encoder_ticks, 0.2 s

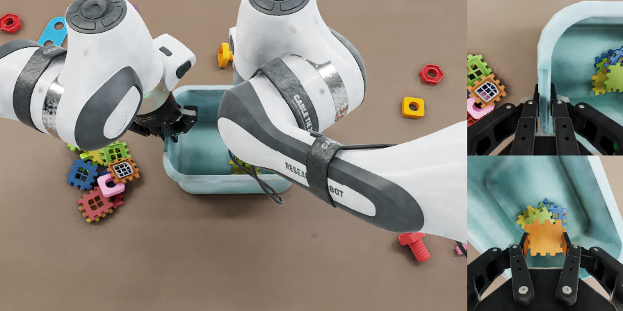R joints 19 17 19 -103 -3 120 -22, 497 -22 119, -3 3 -100, 88 -47 -4, 50. L joints -20 4 -12 -124 -7 131 -28, 489 130 101, 1 -12 -99, 7 -99 12, 14. Camera 150 0 856, 38 2 -93, 6 -100 1
2266,2237,2260,874,2008,3408,1795,50,1821,2091,1913,641,1970,3536,1729,14

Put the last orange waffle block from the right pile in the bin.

2280,2269,2253,866,1969,3442,1816,36,1821,2091,1913,641,1970,3536,1729,0
